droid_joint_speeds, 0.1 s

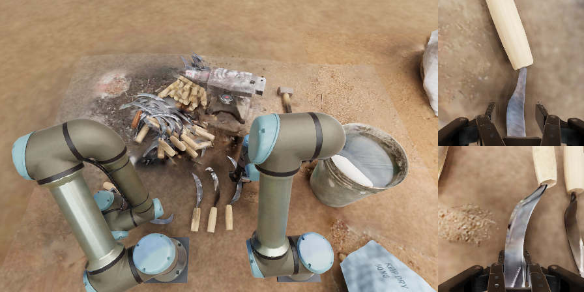R joints 93 -58 131 -150 -83 6, 359 -58 76, -24 12 -96, 5 99 11, 26. L joints 114 -43 152 -210 -98 159, 254 471 48, 22 -5 -97, 69 -70 20, 58. Camera -87 48 1197, 52 0 -86, -1 -100 0

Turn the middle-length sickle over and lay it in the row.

[0.00, 0.00, 0.00, 0.00, 0.00, 0.00, 1.00, -0.02, 0.05, -0.02, -0.03, 0.00, -0.01, 0.34]
